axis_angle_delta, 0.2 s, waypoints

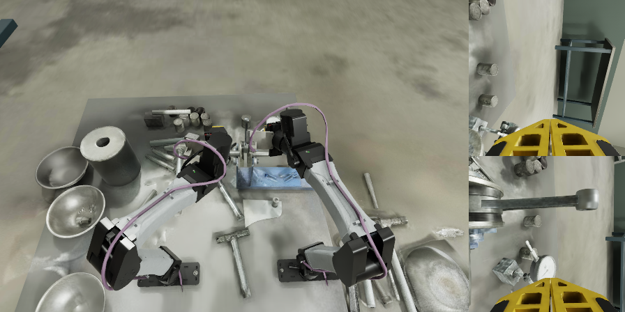R 367 -105 301, 78 32 -54, 57 -2 82, 0. L 365 51 316, 97 -3 -23, 24 3 97, 0. Camera -178 14 958, 57 -1 -82, -3 -100 -1

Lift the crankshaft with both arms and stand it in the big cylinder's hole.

right position: -3.0 -0.9 -1.0; rotation: 0.60 -0.76 -0.26 0.5; gripper: 3.2
left position: -3.0 0.1 -2.0; rotation: 0.16 0.65 -0.75 0.4; gripper: 2.8
